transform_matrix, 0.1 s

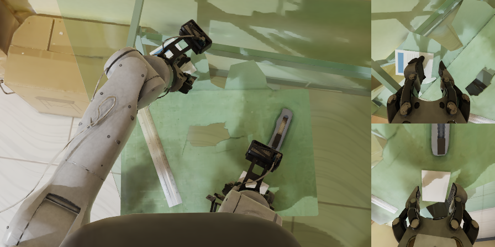R 264 -146 17, 28 -13 -95, -43 -90 0, 73. L 539 -5 25, 35 -39 -85, -75 -66 -1, 31. Camera 184 -10 1047, 22 0 -97, 2 -100 0
right matrix: 0.858 -0.430 0.281 0.264 -0.408 -0.903 -0.134 -0.146 0.311 0.001 -0.950 0.017; gripper: 0.073
left matrix: 0.563 -0.749 0.349 0.539 -0.641 -0.663 -0.387 -0.005 0.521 -0.006 -0.853 0.025; gripper: 0.031

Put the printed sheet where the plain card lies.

right matrix: 0.859 -0.429 0.280 0.264 -0.408 -0.903 -0.134 -0.146 0.310 0.001 -0.951 0.014
left matrix: 0.564 -0.748 0.350 0.539 -0.641 -0.663 -0.387 -0.005 0.521 -0.006 -0.853 0.024
